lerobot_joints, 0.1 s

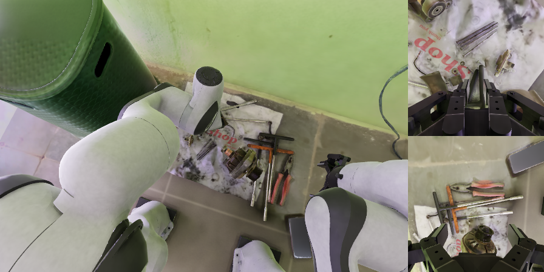R joints -1 -41 1 -153 0 113 45, 335 -228 335, 3 0 -100, -100 0 -3, 85. L joints -2 3 -8 -143 -1 138 93, 435 155 134, -12 0 -99, -55 83 7, 22. Camera 231 80 921, 20 7 -98, 34 -94 0
{"right_j1.pos": -0.5, "right_j2.pos": -41.5, "right_j3.pos": 1.0, "right_j4.pos": -152.7, "right_j5.pos": 0.4, "right_j6.pos": 112.8, "right_j7.pos": 44.6, "right_grip.pos": 100, "left_j1.pos": -1.7, "left_j2.pos": 3.1, "left_j3.pos": -7.6, "left_j4.pos": -142.5, "left_j5.pos": -1.0, "left_j6.pos": 138.4, "left_j7.pos": 92.8, "left_grip.pos": 26}

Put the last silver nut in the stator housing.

{"right_j1.pos": -0.5, "right_j2.pos": -41.5, "right_j3.pos": 1.0, "right_j4.pos": -152.7, "right_j5.pos": 0.4, "right_j6.pos": 112.8, "right_j7.pos": 44.6, "right_grip.pos": 100, "left_j1.pos": -2.3, "left_j2.pos": 8.7, "left_j3.pos": -9.6, "left_j4.pos": -143.6, "left_j5.pos": -7.1, "left_j6.pos": 145.1, "left_j7.pos": 98.2, "left_grip.pos": 26}
